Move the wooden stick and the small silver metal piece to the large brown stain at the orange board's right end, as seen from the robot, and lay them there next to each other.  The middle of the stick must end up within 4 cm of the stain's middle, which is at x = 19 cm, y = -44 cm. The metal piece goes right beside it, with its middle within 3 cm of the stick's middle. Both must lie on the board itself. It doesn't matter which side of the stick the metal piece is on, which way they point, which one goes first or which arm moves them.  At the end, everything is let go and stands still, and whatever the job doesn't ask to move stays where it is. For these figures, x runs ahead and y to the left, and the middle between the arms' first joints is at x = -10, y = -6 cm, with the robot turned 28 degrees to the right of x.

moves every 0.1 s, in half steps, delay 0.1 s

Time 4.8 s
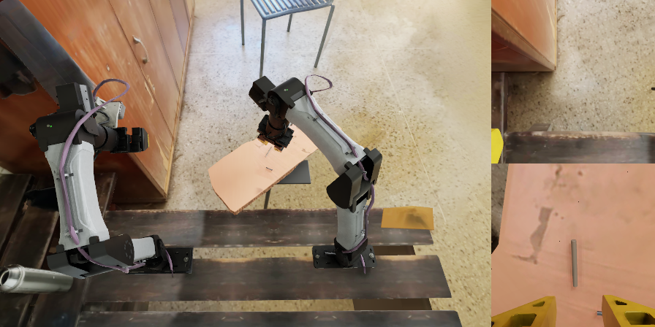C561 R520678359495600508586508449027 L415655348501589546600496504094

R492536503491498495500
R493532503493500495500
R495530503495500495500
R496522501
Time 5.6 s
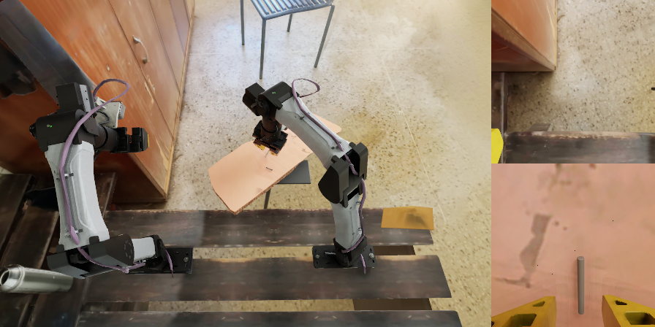C561 R518687359500600500586500450027 L415655348501589546600496504094

R502510500
R502508498
R502510498
R504514499
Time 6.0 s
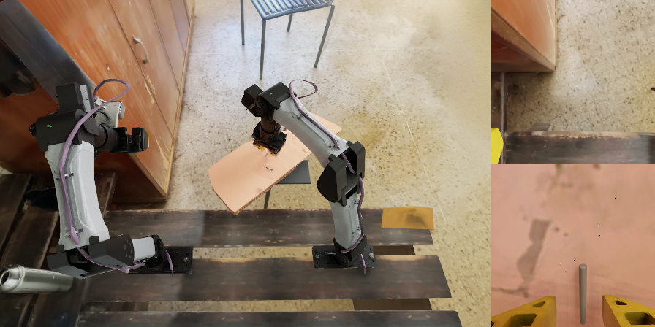C561 R518688360501600499586499450027 L415655348501589546600496504094

R504514499
R502510498
R504510499
R504508499
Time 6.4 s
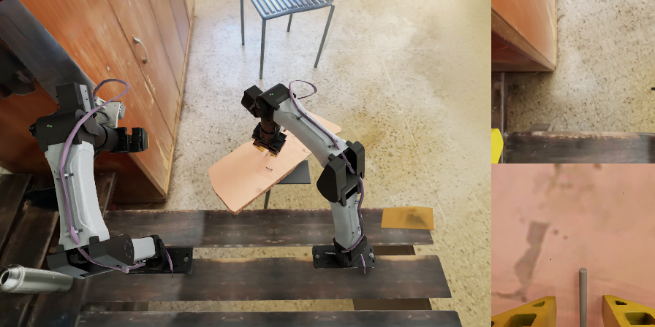C561 R518689360501600499586499450027 L415655348501589546600496504094

R502508498
R504508499
R504508499
R502508498
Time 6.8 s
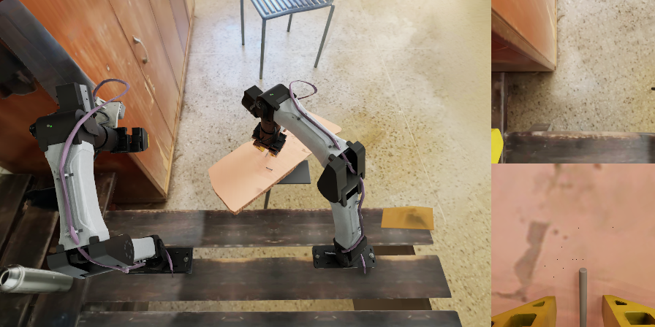C561 R518689360501600500586499450027 L415655348501589546600496504094

R502508498
R504508499
R502508498
R502508498
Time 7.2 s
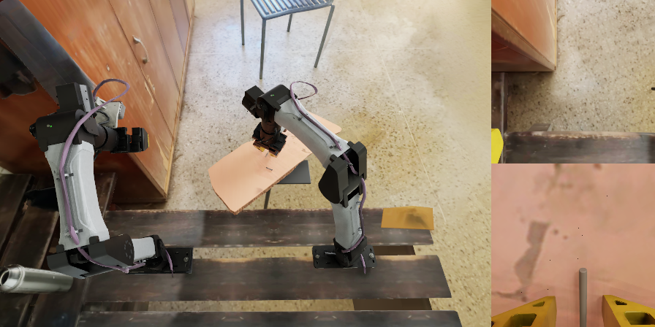C561 R518689360500600500586500450027 L415655348501589546600496504094

R502508498
R502508498
R502508498498500498473
R502508498498500498473
R502508498498500498490
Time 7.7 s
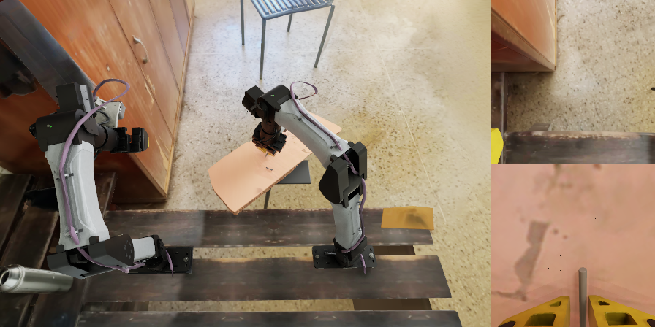C561 R518689360500600501586500450006 L415655348501589546600496504094

R502508500
R502508500
R502508500
R502488500500500500498
R502468500504500503498
R502454500507500505498
R502440500511500508498
R502446502509500507498
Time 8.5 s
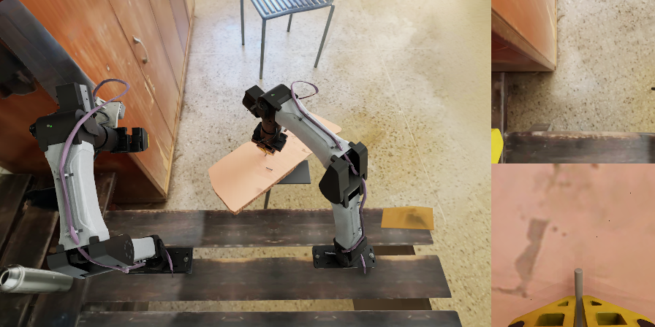C561 R518688359500600501586501450003 L415655348501589546600496504094

R502452500509500505498
R502458498507500505498
R504462499507500505498
R502462498507500505498
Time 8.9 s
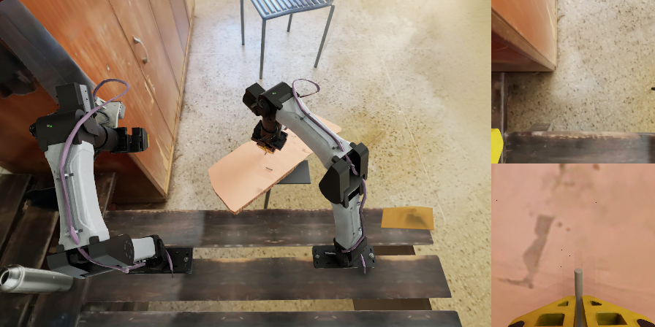C561 R518686360499600502586502450003 L415655348501589546600496504094

R502464500507500505498
R502466500507500505498
R502472498505500505498
R504482499
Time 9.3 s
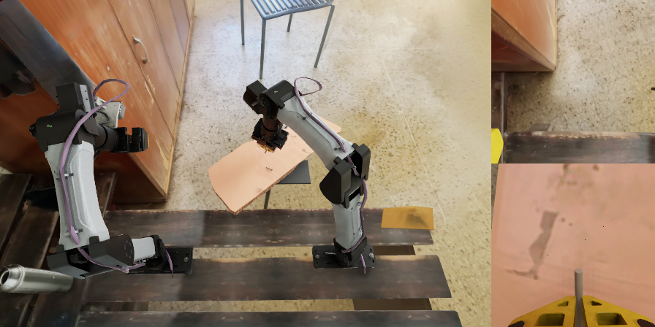C561 R518683360497600504586504450003 L415655348501589546600496504094

R502494500
hold
R499506504
R499506504
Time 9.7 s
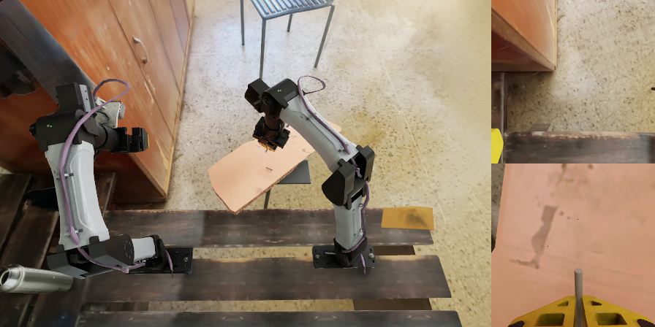C561 R518681359496600505586506450003 L415655348501589546600496504094

R499506504
R500504502
R498504502
R498504502
R498504502
R498504502
R519500521502488498498
R541498538506476499498
R557498553507460497498
R566498560507450497498
R559498555507440495498
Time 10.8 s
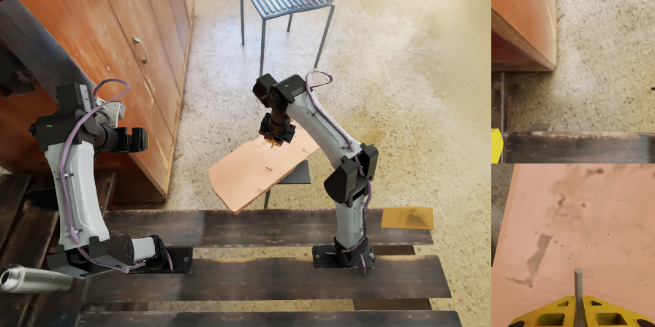C561 R524680364496600507591506458003 L415655348501589546600496504094

R551502550507436493498
R548510545505434491498
R548516545503432490498
R550514548503432490498
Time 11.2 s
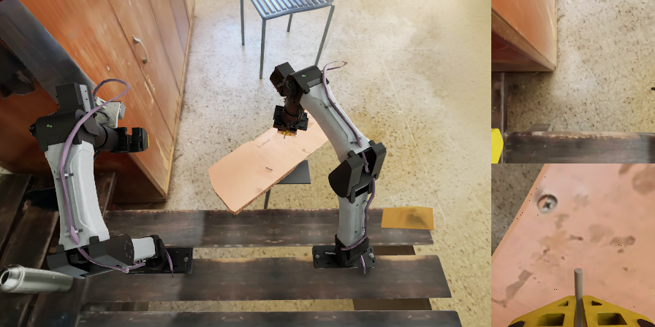C561 R533679372495599510598506483003 L415655348501589546600496504094

R549514550505434491498
R552514548506434489498
R554514548506434489498
R555518554506438489498
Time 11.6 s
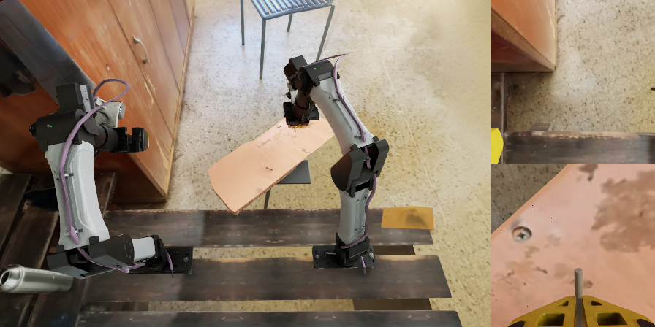C561 R541679380495599512599503512003 L415655348501589546600496504094

R553520552503444490498
R546522545501452490498
R532518531501464492498
R523522522497474493498
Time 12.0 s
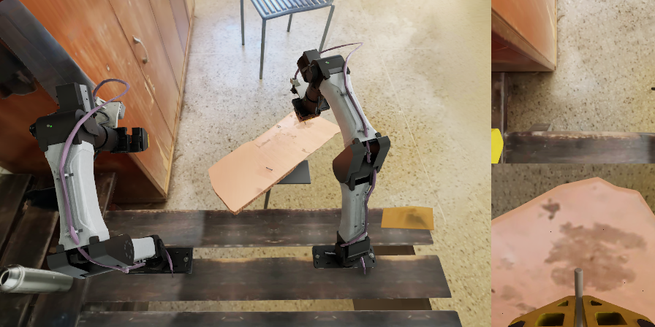C561 R550681388496599514594499535003 L415655348501589546600496504094

R518524517497482495498
R516528516495486495498
R516532514494490497498
R516530514494492497498
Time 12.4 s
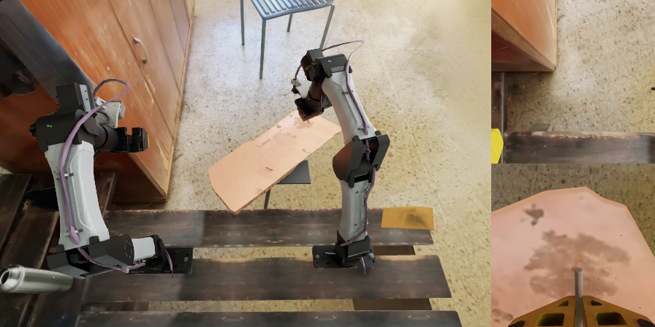C561 R552682390497599513591497542003 L415655348501589546600496504094

R510522512496494497498
R507524507496496497498
R503526507
R503524505
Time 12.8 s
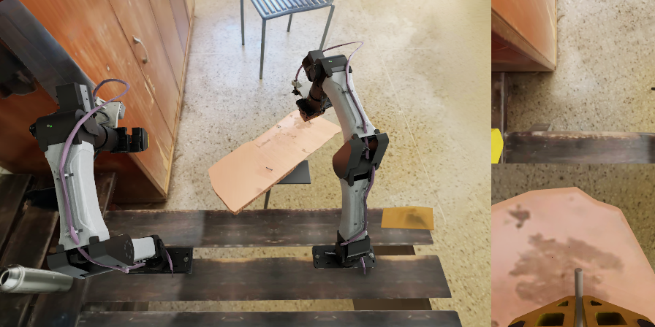C561 R554684391497599512590497544003 L415655348501589546600496504094

R504526503494498499498
R502520502494498499498
R503518505
R503518505
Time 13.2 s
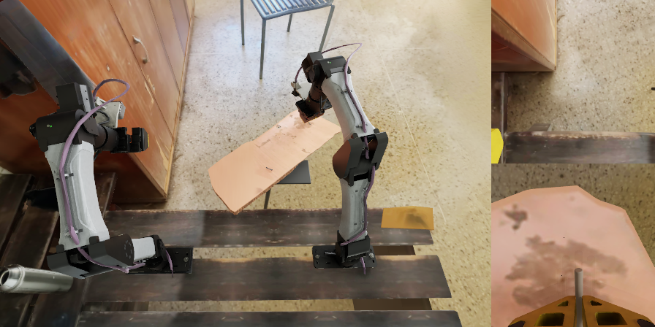C561 R554686391498599511590497544003 L415655348501589546600496504094

R503516505
R504514503
R504514503
R504514503
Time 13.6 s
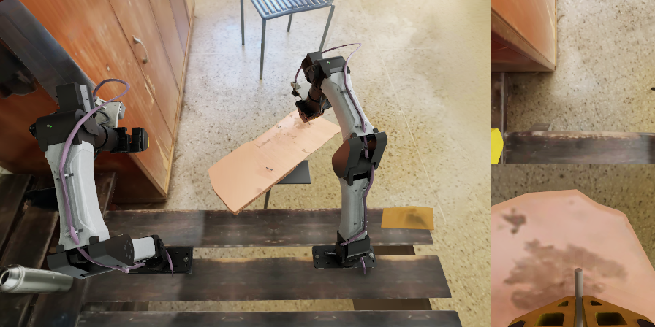C561 R554686391498599510590498544003 L415655348501589546600496504094

R502510502
R502506502
hold
hold
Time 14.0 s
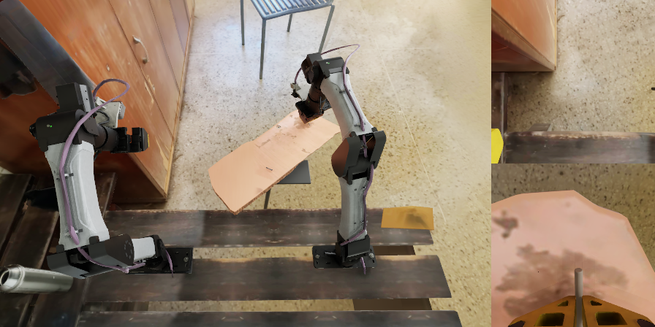C561 R554688392498600509589498545003 L415655348501589546600496504094

hold
R500498500500500500525
R500498500500500500525
R500498500500500500518
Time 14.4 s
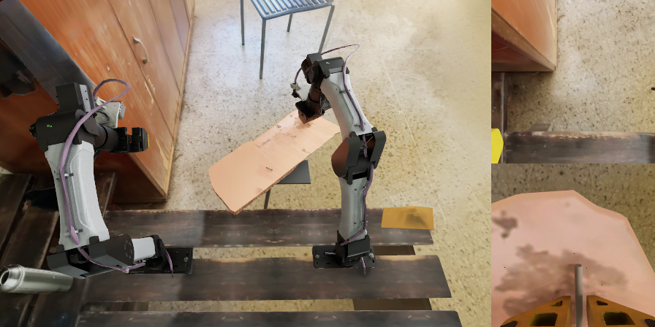C561 R554688392498600509589498545017 L415655348501589546600496504094

hold
hold
hold
R500482498504500501500
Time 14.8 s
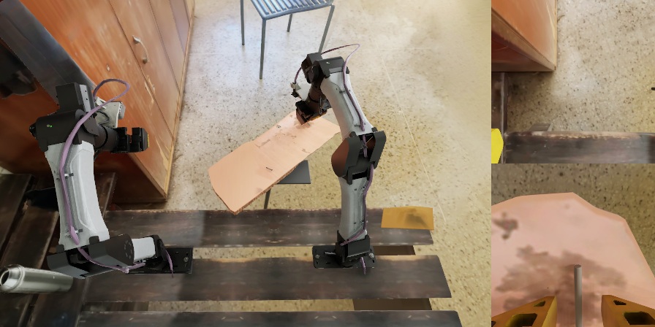C561 R554688392498600509589498545026 L415655348501589546600496504094

R501464496508500501500
R501448496514500502500
R501434494518500505500
R489436478514496504500
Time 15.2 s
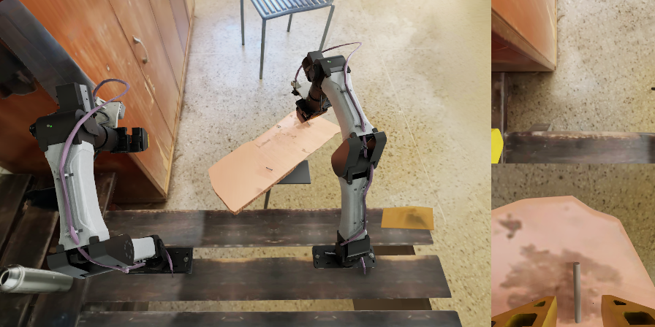C561 R554686392498599511589497545026 L415655348501589546600496504094

R479434463514492502500
R464442440510484499500
R451458422504478499500
R445470432502478498500
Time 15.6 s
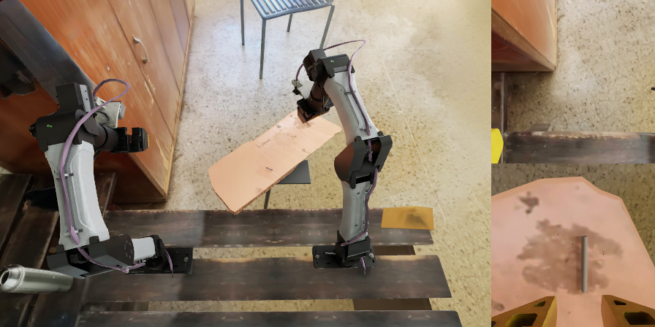C561 R553681387498599513588496547026 L415655348501589546600496504094

R445480434500474498500
R447486434500472498500
R453488433500472498500
R450482428500468498500
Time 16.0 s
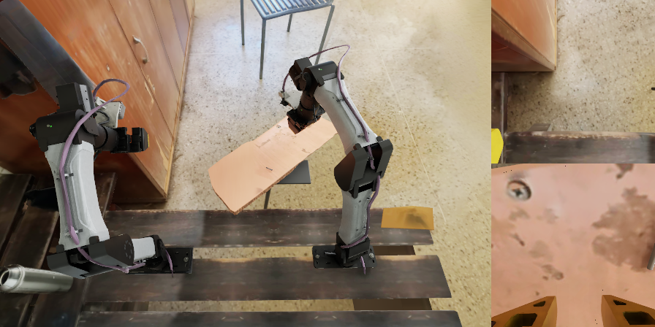C561 R544681377498600509581496559026 L415655348501589546600496504094

R448480428502466498500
R455484435502470500500
R453488431500470500500
R452488428498468500500
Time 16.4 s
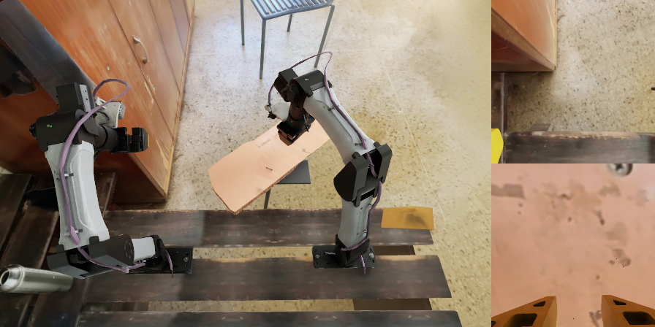C561 R536681367499600506570497571026 L415655348501589546600496504094

R455488433498470500500
R454488427498472502500
R460488426498476502500
R464488428498480502500
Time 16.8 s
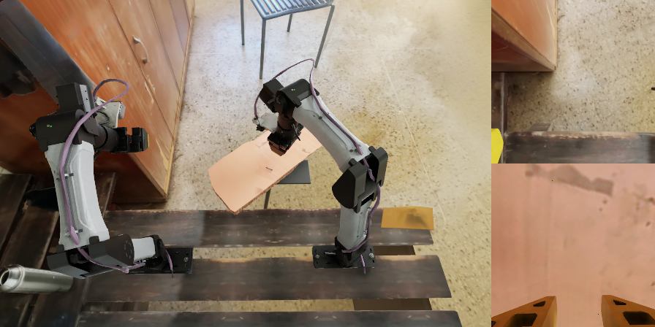C561 R528682359500600503559497581026 L415655348501589546600496504094

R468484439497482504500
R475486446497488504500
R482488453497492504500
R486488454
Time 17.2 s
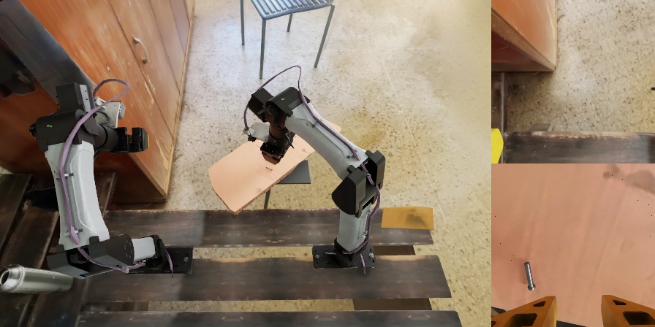C561 R523682352501600502551498586026 L415655348501589546600496504094

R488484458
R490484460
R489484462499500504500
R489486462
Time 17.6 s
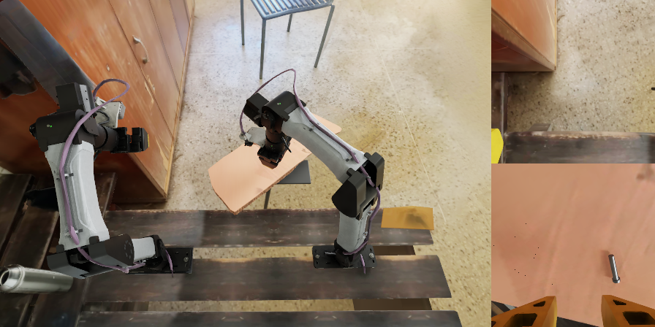C561 R520682349501600502548498588026 L415655348501589546600496504094

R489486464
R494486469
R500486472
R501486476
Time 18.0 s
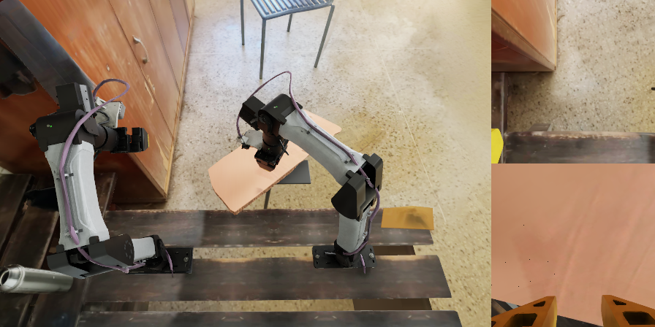C561 R518682347501600502548498588026 L415655348501589546600496504094

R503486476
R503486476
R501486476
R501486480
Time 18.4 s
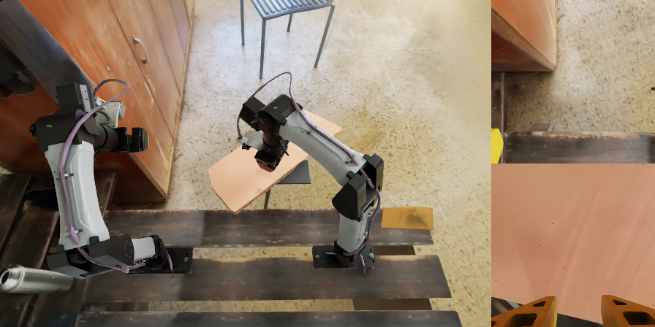C561 R519682346501600501548498588026 L415655348501589546600496504094

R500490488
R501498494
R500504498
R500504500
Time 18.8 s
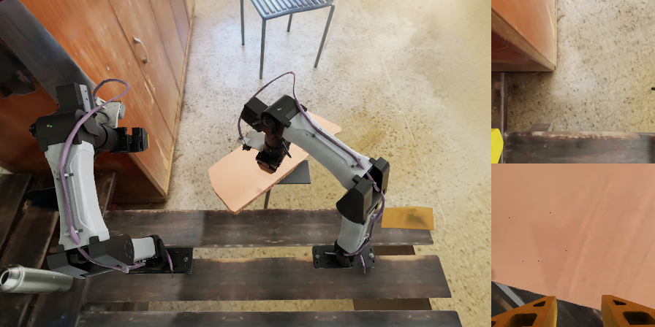C561 R519680344499600502549499587026 L415655348501589546600496504094

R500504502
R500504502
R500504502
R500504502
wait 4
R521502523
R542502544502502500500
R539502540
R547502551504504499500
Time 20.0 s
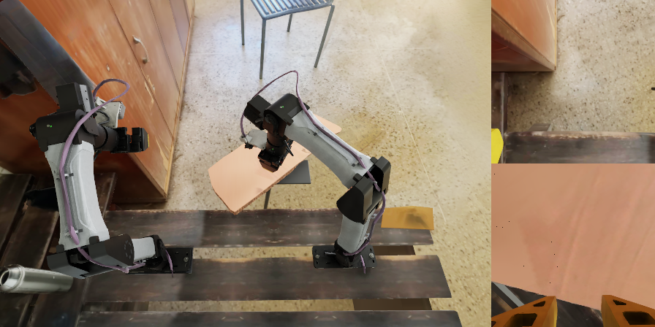C561 R522680347499600501550499587026 L415655348501589546600496504094

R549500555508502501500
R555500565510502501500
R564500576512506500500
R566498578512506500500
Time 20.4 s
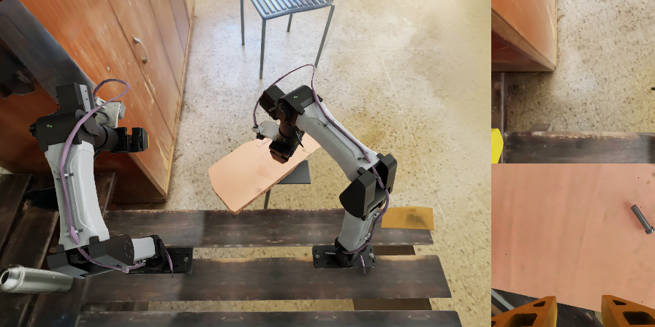C561 R530680354499600502554499584026 L415655348501589546600496504094

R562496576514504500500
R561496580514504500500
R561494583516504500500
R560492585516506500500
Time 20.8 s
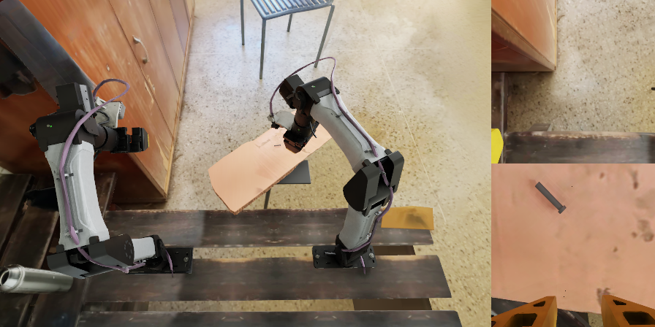C561 R541681363499600505559497580026 L415655348501589546600496504094

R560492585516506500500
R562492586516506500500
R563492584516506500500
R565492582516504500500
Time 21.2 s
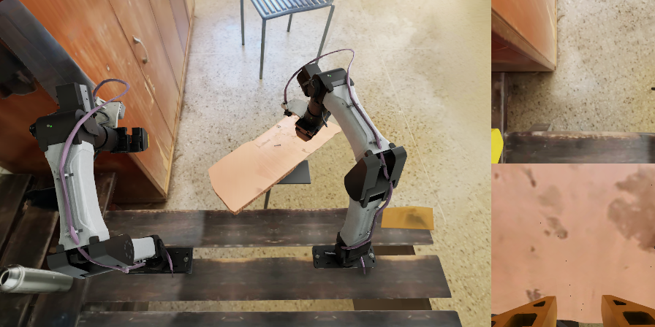C561 R551680374498600510564494576026 L415655348501589546600496504094

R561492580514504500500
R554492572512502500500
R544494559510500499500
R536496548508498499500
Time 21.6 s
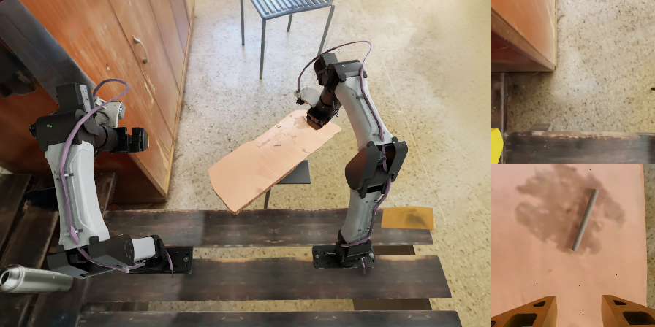C561 R560680385499599515568490573026 L415655348501589546600496504094

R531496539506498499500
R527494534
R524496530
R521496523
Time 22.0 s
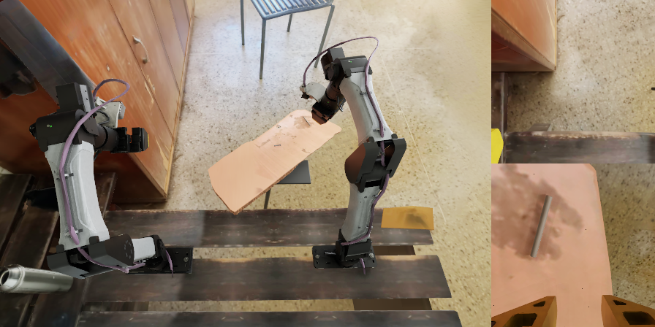C561 R565680390499599517568488572026 L415655348501589546600496504094

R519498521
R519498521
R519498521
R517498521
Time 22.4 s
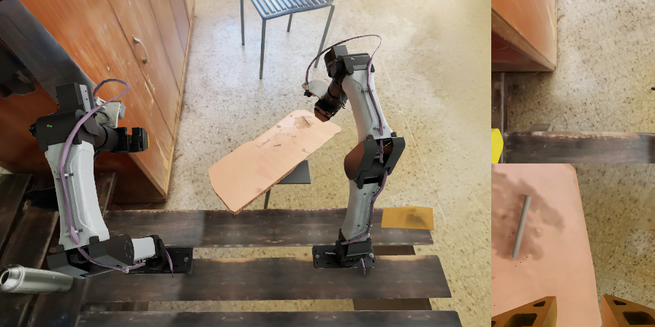C561 R567680393499599517568488572026 L415655348501589546600496504094

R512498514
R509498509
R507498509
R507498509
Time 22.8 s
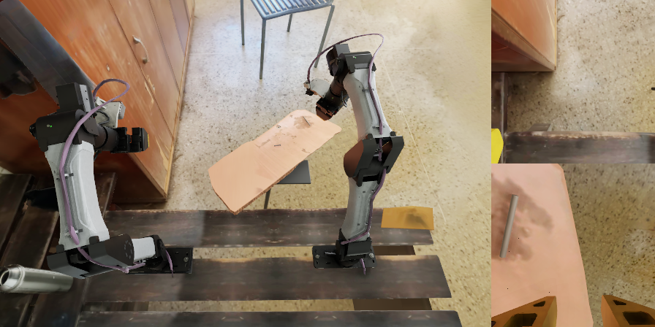C561 R568680393499599517568488572026 L415655348501589546600496504094

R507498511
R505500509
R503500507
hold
